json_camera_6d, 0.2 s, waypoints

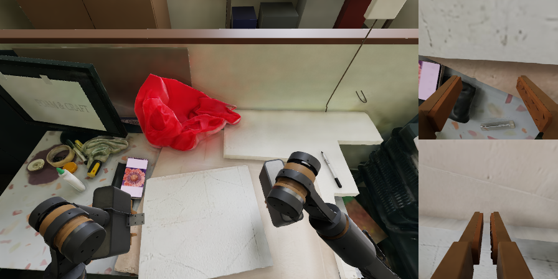R 172 186 579, 4 51 86, 15 84 -51, 6. L -212 233 552, 10 43 90, 16 88 -44, 48. Base. Camera 646, -3 -61 -79
{"right": {"position": [0.172, 0.186, 0.579], "rotation": [0.988, -0.151, 0.043, 0.151, 0.845, -0.514], "gripper": 0.006}, "left": {"position": [-0.212, 0.233, 0.552], "rotation": [0.983, -0.185, -0.022, 0.156, 0.883, -0.442], "gripper": 0.048}, "base": [0.000, 0.000, 0.000]}

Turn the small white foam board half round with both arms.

{"right": {"position": [0.171, 0.187, 0.578], "rotation": [0.990, -0.137, 0.042, 0.138, 0.843, -0.520], "gripper": 0.004}, "left": {"position": [-0.212, 0.234, 0.552], "rotation": [0.984, -0.178, -0.023, 0.150, 0.886, -0.440], "gripper": 0.048}, "base": [0.000, 0.000, 0.000]}
